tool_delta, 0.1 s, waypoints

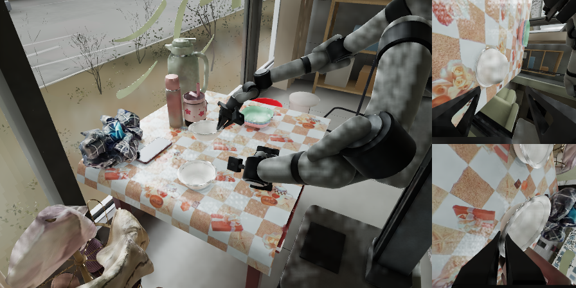R 14 587 925, -51 84 -21, -83 -54 -15, 7. L 165 580 689, 28 48 83, 16 -88 45, 85. Camera 673, 0 58 81, 100 0 0

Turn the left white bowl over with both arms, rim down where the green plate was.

R498481467507511524499 L500500500500500499500
